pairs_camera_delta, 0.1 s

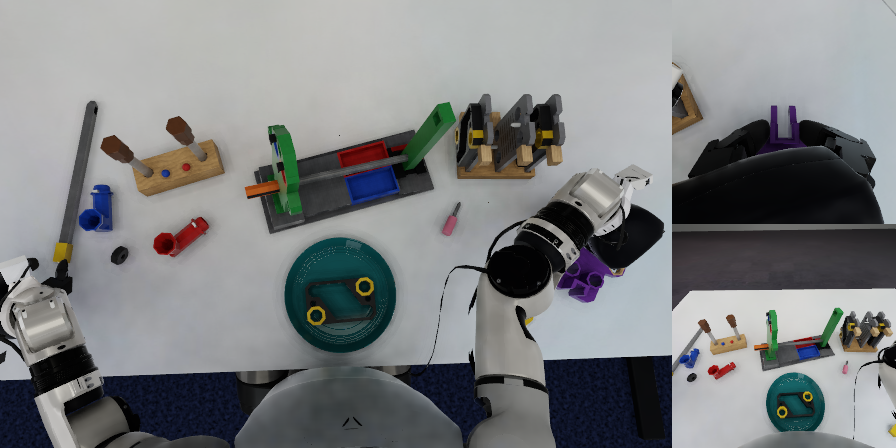R 419 -16 647, 29 -29 91, 87 47 -13, 26, tips -12 65 124, -13 100 122, -48 41 56. L -446 65 648, 3 -43 90, -100 -6 0, 35, tips 10 55 124, 11 98 131, 47 35 55. Camera 692, 1 -20 -98

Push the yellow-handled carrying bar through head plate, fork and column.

R: position x=+3 y=+1 z=-6 rotation rx=-0.6 ry=+0.9 rz=+0.0 grip=-25 index index_x=+0 index_y=+0 index_z=+0 | L: grip=+6 thumb thumb_x=+0 thumb_y=+1 thumb_z=+0 index index_x=+0 index_y=+0 index_z=+0
